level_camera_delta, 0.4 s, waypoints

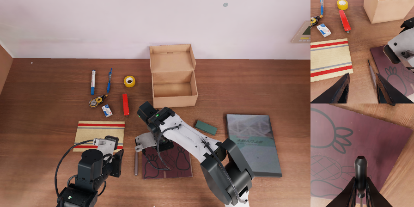R 7 864 268, 0 100 1, -30 -1 96, 13. L -151 776 215, 28 64 72, 96 -13 -26, 36. Camera 921, -2 89 46, 100 2 0

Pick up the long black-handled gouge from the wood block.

R500533490498444496487 L500500500500500500499
